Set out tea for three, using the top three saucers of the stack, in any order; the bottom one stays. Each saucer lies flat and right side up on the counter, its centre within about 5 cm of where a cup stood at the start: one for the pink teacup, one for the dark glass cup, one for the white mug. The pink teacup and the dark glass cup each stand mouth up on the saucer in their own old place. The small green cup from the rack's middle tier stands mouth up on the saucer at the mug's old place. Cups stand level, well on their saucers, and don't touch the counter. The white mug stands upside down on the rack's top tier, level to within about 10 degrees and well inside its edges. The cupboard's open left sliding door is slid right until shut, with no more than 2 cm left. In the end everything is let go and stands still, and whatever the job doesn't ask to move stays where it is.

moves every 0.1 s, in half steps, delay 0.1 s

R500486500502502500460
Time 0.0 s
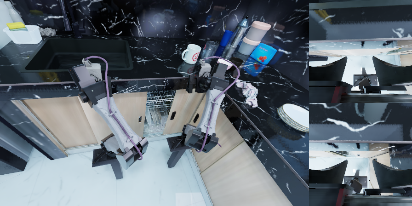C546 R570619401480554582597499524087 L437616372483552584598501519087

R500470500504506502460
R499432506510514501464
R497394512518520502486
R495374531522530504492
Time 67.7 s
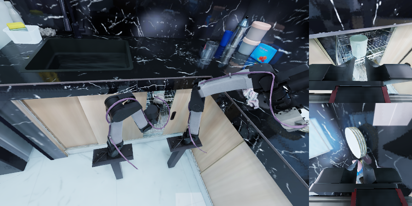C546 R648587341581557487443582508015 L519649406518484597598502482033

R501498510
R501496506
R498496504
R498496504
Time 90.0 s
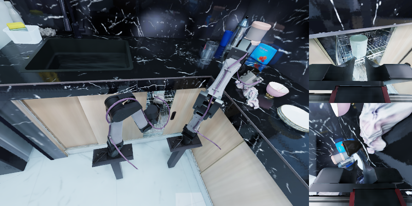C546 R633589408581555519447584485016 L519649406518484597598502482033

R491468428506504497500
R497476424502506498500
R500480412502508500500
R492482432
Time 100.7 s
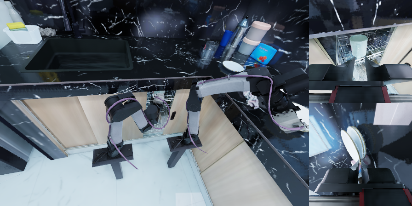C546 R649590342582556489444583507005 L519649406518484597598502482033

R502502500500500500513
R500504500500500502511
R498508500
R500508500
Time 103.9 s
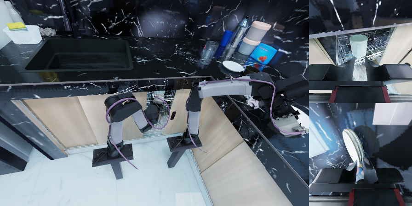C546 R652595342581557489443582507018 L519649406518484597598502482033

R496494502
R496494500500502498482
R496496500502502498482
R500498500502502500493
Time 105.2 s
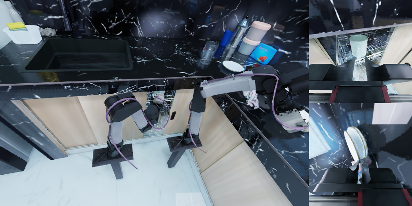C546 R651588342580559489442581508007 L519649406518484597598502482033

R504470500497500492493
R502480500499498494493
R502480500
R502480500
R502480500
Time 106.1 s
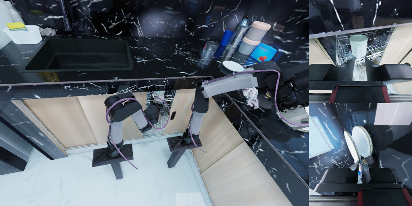C546 R651584342582557488444582508007 L519649406518484597598502482033

hold
hold
hold
hold
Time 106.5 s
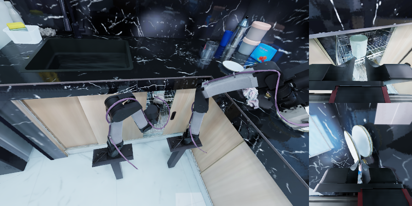C546 R651584343582557489444582507007 L519649406518484597598502482033

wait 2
R493498511500496500493
R484496522500492500493
R466492545500480498493
R452488565500472496493
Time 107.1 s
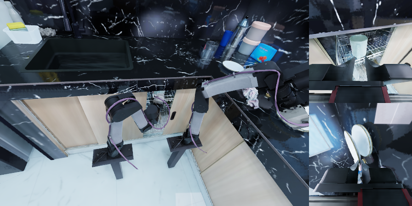C546 R651584343582557490444582507007 L519649406518484597598502482033

R448484567499470494493
R441482576499466494493
R441488580502464498493
R442490584502460498493
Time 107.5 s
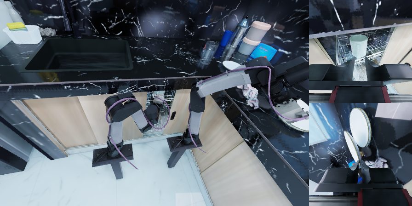C546 R643582352583556502444583499007 L519649406518484597598502482033

R440484586501460494493
R434480589501460494493
R432480587501460494493
R433482583501460494493
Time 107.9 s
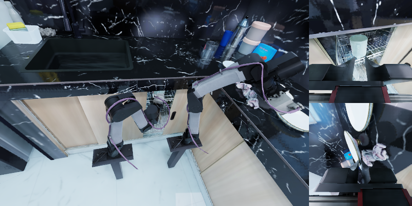C546 R634581364581556518445583489007 L519649406518484597598502482033

R435486580503460494493
R437488578504462496493
R435492576504462498493
R433494575502462500493
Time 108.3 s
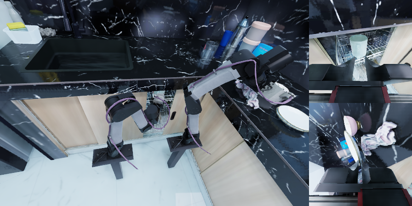C546 R625578376577553536452585479007 L519649406518484597598502482033

R438494564504466500493
R433496558504470500493
R429500553504470502493
R430504549504474502493
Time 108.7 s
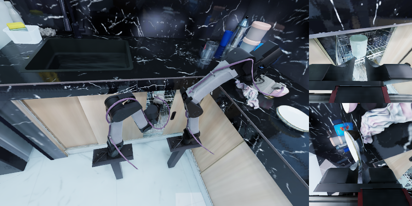C546 R614577388568551553459586469007 L519649406518484597598502482033

R431512541503478506493
R433520538501482508494
R439524538501486508494
R468522521499498508494
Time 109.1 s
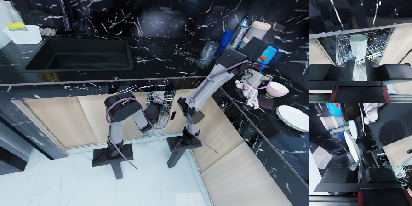C546 R599576397554549568468587462007 L519649406518484597598502482033

R474522519499504508493
R468524527497504508494
R455526538499502508494
R482520524498514504494
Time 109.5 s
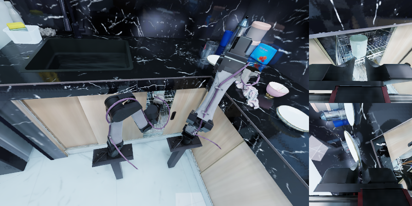C546 R586578402542550576473587458007 L519649406518484597598502482033

R495520529498520502494
R494520539498518500494
R477526556496510502494
R489528549494514501494
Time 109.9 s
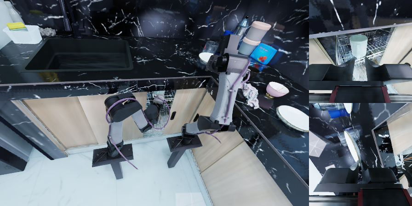C546 R578578407536550579473587458007 L519649406518484597598502482033

R487526555496508498494
R483524560498502496494
R476524561498496496494
R474534561495486494494
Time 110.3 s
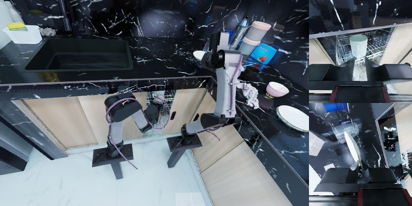C546 R572580416533550580474586457007 L519649406518484597598502482033

R472544561493476493494
R457546560491468491493
R445550561489464489494
R458542546489472491494
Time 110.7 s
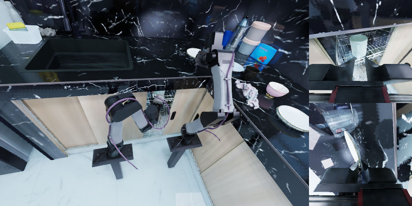C546 R567582427524549584481587455007 L519649406518484597598502482033

R467540551489472493494
R474532563493470495494
R478534562493472495494
R497544557491470495494
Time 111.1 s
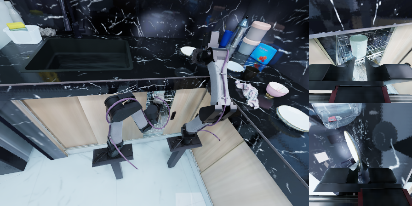C546 R562585436513549586489587452007 L519649406518484597598502482033

R512542547494468497494
R517538537494470497494
R506548524492474497494
R497550514494478499494
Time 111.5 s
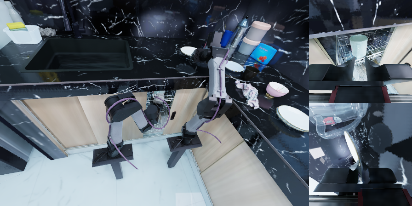C546 R566588444504549587496587451007 L519649406518484597598502482033

R499546508494484501494
R498538500494488501494
R496530496496492500494
R494530497
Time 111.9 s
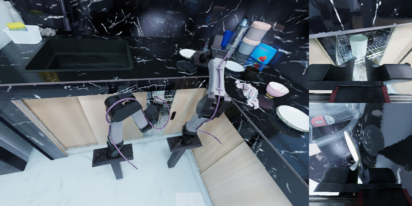C546 R567593446498551586500586449007 L519649406518484597598502482033

R495532494
R497530492
R497520488
R499516488
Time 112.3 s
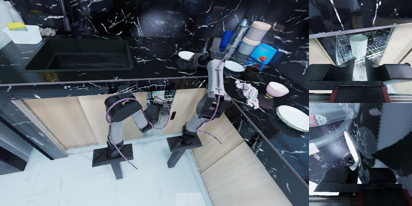C546 R567597447497552585500585448007 L519649406518484597598502482033

R499514488
R499514490
R499512490
R499510490
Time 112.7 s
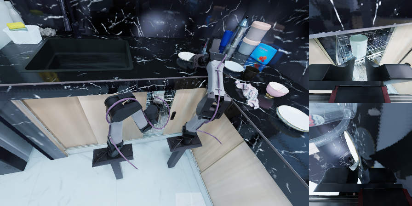C546 R567598447496552585500585448007 L519649406518484597598502482033

R497508490
R497508490500500500514
R499504492500500500510
R499504494500500500507
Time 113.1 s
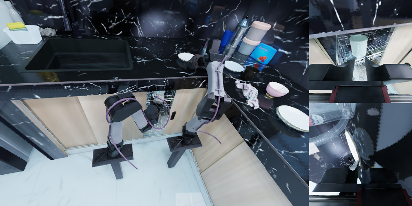C546 R567598446496551586501586449013 L519649406518484597598502482033

R500512498
R500514504
R500510504
R500506504
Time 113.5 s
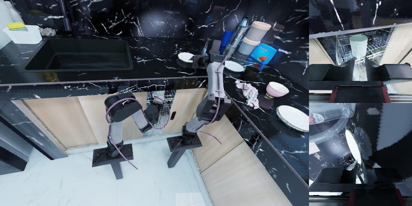C546 R566598445496551586501586449017 L519649406518484597598502482033

R500506504
R500506504
R500506504
R500506504
R500506504
R500506504
R500504502
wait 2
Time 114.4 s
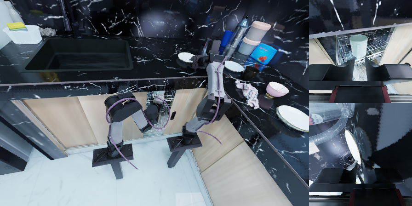C546 R567598445496551586501586449017 L519649406518484597598502482033

hold
R502500500500502500504
hold
hold
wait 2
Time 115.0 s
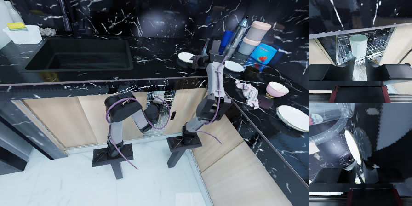C546 R567598445496552586500586448020 L519649406518484597598502482033

hold
R499498492
R501496484
R501490466
R501482450
R511470447503502492500
R522462454506502483500
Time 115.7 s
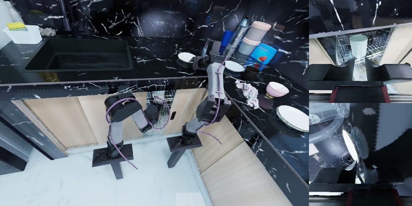C546 R567599442497553585500585447020 L519649406518484597598502482033

R541456464505504469489
R557442467508506457489
R569436469507508447493
R578446473503510442500
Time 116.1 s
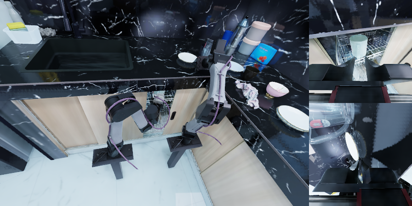C546 R572595436505553584508584446008 L519649406518484597598502482033

R585460480496510440500
R587468482492512438500
R589474484488514439500
R591478486486514441500
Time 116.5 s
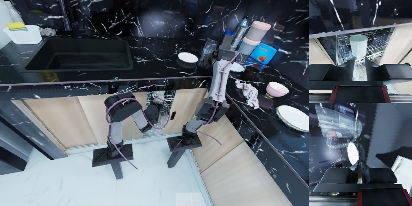C546 R584591434523551583526578444008 L519649406518484597598502482033

R597484489483516443500
R600488491479518444500
R600492497475518446500
R600494499473520448500
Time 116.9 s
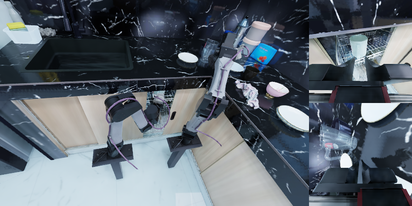C546 R596592435540551576539566436008 L519649406518484597598502482033

R574488495482514459500
R574490497481514464500
R580490499478516462500
R570488501483514467500
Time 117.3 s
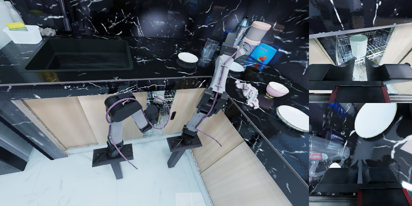C546 R609595437556551565546547424008 L519649406518484597598502482033

R571500503481514472500
R568498502485514473500
R558494499488512479500
R550504499491508485500
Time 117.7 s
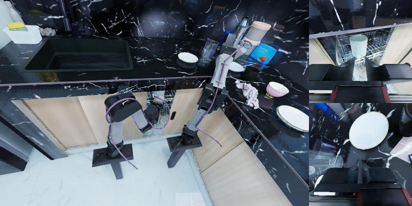C546 R619598439565550557546534418008 L519649406518484597598502482033

R544506502495506488500
R534506501495504490500
R530512501493502495500
R531508505494502497500
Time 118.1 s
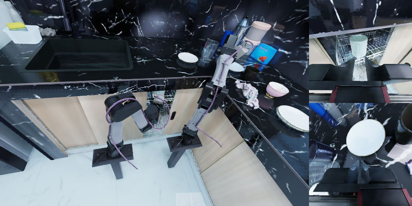C546 R625599440569547555545531416008 L519649406518484597598502482033

R531508505
R525502508
R521496508
R523496510
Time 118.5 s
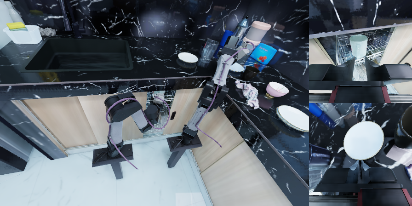C546 R629601441570548553544529415007 L519649406518484597598502482033

R519496510
R517496508
R517496508
R513496507
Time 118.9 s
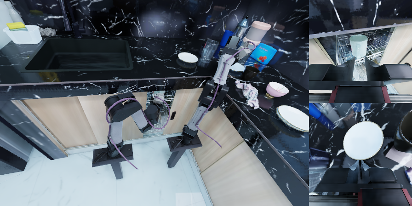C546 R631601442571548552543529414007 L519649406518484597598502482033

R511496507
R507496505
R507496505
R507496505
R507496505
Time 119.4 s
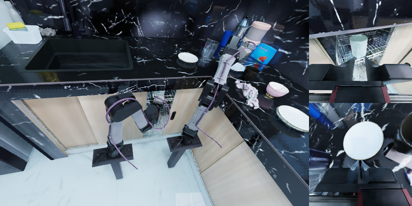C546 R632601442571548552543528414007 L519649406518484597598502482033

R504496504
R502496500
R500496498
R500496498
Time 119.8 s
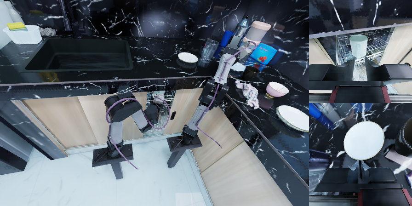C546 R633601443571548552544528415007 L519649406518484597598502482033

R500496498
R500496498
R500496498
R500496498
R500496498
R500496498
R498496498
R489488495
R483478490
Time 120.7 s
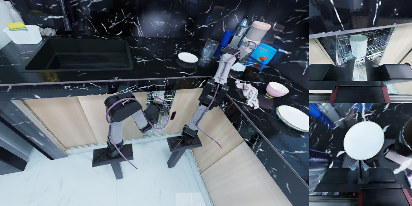C546 R633601443570548552545528415007 L519649406518484597598502482033

R476464476508506501500
R475454464512510503500
R482454441520522504508
R491444421531532505508
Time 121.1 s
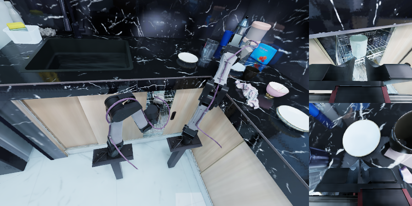C546 R631599439570550551542528414009 L519649406518484597598502482033

R496452430528528503505
R501466422527532506500
R509486419525534510500
R510498433519532510500
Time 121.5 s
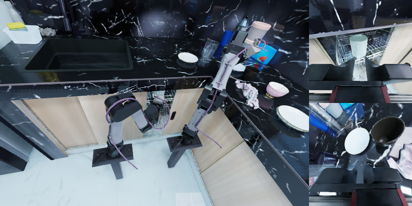C546 R629589430575544550534540415014 L519649406518484597598502482033

R509494425521532510500
R508492417525534510500
R507496425521532510500
R505496423523532510500
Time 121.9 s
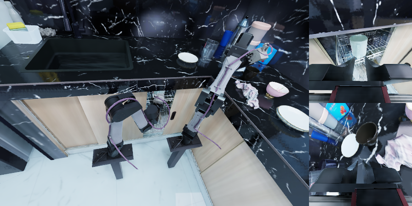C546 R632587418580542542516552416014 L519649406518484597598502482033

R509502419525534510500
R509506427521530510500
R505506425523530510500
R505508423527530512500
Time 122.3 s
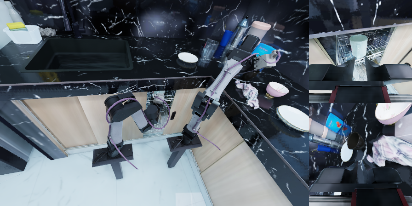C546 R634585406585541532501561421014 L519649406518484597598502482033

R502514438523524512500
R500512436525524512500
R500514434527526514500
R499516446523522512500
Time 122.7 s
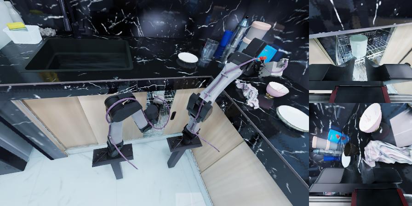C546 R636584393589540522486570430014 L519649406518484597598502482033

R499514444525522512500
R500516436527524514500
R499518450523520512500
R498516452527520512500
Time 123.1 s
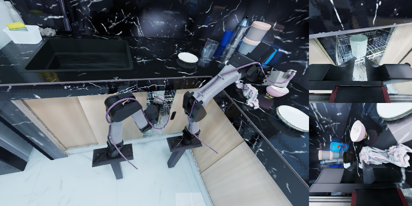C546 R638583381590542512472577442014 L519649406518484597598502482033

R501516442529524513500
R500518456525518512500
R500514456527518510500
R499512446531522509500
